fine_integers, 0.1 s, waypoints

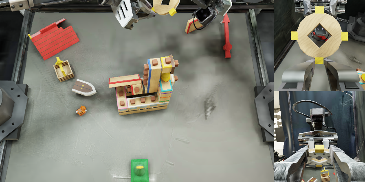R 241 -106 315, -24 92 31, 96 28 -9, 36. L 211 -21 259, 19 -81 -55, -95 -29 10, 15. Camera -267 12 839, 38 0 -92, 1 -100 0
24139,-10622,31478,-8595,-10131,-10530,3557,21055,-2099,25879,18995,-13289,9356,1491

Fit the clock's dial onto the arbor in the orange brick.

24160,-10612,31508,-8561,-10144,-10530,0,21053,-2083,25916,19006,-13256,9362,0
